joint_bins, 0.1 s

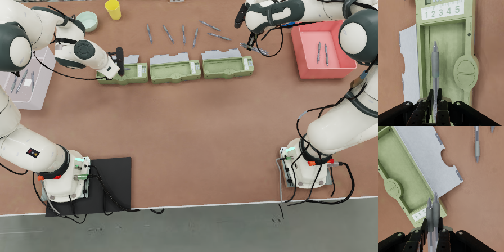R joints 13 12 6 -127 1 138 -44, 509 -334 138, -2 3 -100, 89 -45 -3, 20. L joints -30 17 15 -142 84 178 -10, 469 341 59, 38 -1 -93, -93 1 -38, 10. Camera -247 -3 1105, 35 -2 -94, -5 -100 0

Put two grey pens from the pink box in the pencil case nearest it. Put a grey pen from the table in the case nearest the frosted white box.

131 128 130 126 125 133 128 1 128 128 128 128 128 128 128 0
